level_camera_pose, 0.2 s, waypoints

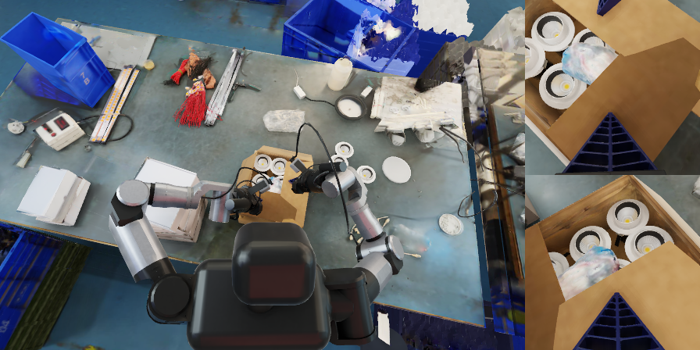R 139 1064 422, -55 76 34, 64 12 76, 0. L 15 1064 337, 50 81 30, 51 0 -86, 0. Camera 1213, 2 92 39, 100 -2 0
R535766356445576534564512576000 L504766334550581530551500414000

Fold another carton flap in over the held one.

R535761356446577534564512576000 L503766334549582530551500414000
